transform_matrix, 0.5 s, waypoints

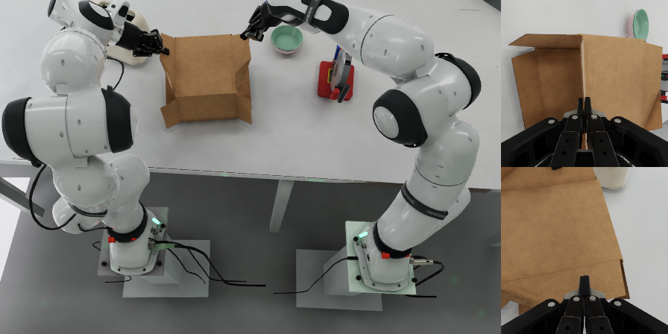R 547 80 209, 2 62 -78, 100 -3 -1, 0. L 496 331 174, 23 -65 -72, 5 -73 68, 4. Camera -313 19 1129, 41 2 -91, 6 -100 1
right matrix: 0.030 0.999 0.016 0.547 0.780 -0.033 0.625 0.080 0.625 -0.006 -0.781 0.209; gripper: 0.000
left matrix: 0.971 0.051 0.232 0.496 0.194 -0.734 -0.651 0.331 0.137 0.677 -0.723 0.174; gripper: 0.004

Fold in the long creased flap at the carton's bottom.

right matrix: 0.033 0.999 0.041 0.547 0.773 -0.051 0.632 0.072 0.633 0.011 -0.774 0.144
left matrix: 0.972 0.051 0.231 0.496 0.192 -0.739 -0.645 0.331 0.138 0.671 -0.728 0.174; gripper: 0.000
